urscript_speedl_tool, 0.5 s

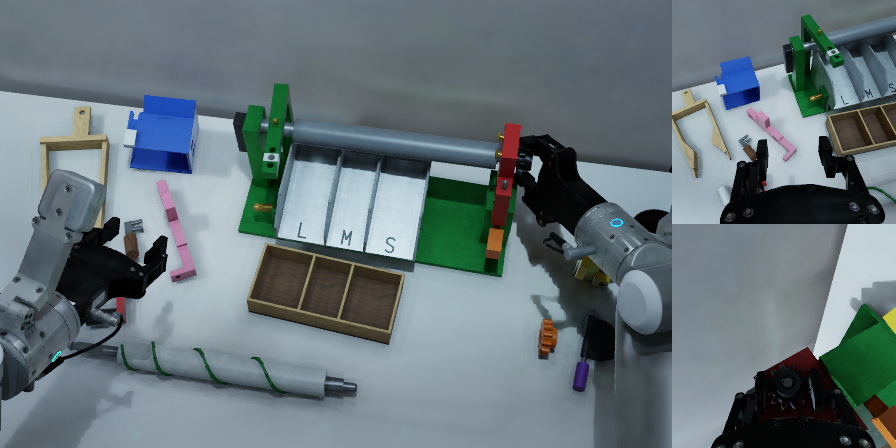R 213 911 589, -36 43 83, -4 88 -47, 38. L -200 852 460, 34 50 80, 92 0 -39, 46. Camera 1043, 0 87 49, 100 0 0

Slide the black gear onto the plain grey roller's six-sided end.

speedl(in_tool([0.001, 0.000, -0.031, 0.00, 0.01, 0.00]), a=5) # right
rq_move(63) # right
speedl(in_tool([-0.044, 0.037, 0.007, -0.18, -0.25, 0.47]), a=5) # left
rq_move(105) # left
